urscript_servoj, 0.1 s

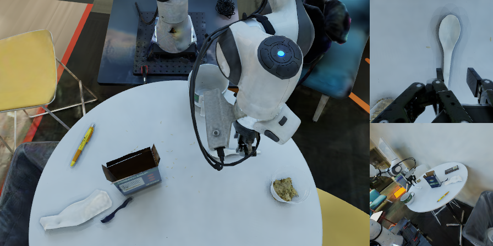R joints 18 9 1 -118 0 128 -75, 545 186 71, 1 -1 -100, -100 -4 -1, 36. Camera 814 39 725, -45 0 -89, 0 100 0
servoj([0.3083, 0.1499, 0.0208, -2.0681, 0.0067, 2.2343, -1.3147])
rq_move(149)

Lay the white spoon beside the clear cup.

servoj([0.3120, 0.1606, 0.0147, -2.0610, 0.0114, 2.2319, -1.3169])
